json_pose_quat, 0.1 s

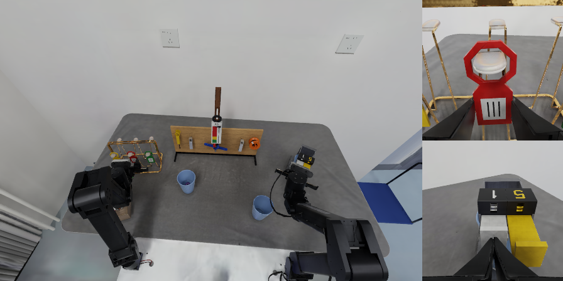R 381 -366 146, 86 -44 -27, -46 -89 0, 0. L 410 422 93, 96 15 -23, 15 -99 -1, 34. Camera -101 2 845, 67 4 -75, 7 -100 1
{"right": {"position": [0.381, -0.366, 0.146], "rotation": [0.141, 0.773, -0.188, 0.589], "gripper": 0.000}, "left": {"position": [0.410, 0.422, 0.093], "rotation": [0.050, -0.783, -0.057, -0.617], "gripper": 0.034}}

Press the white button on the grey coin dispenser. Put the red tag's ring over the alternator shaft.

{"right": {"position": [0.364, -0.357, 0.146], "rotation": [0.143, 0.771, -0.191, 0.591]}, "left": {"gripper": 0.026}}
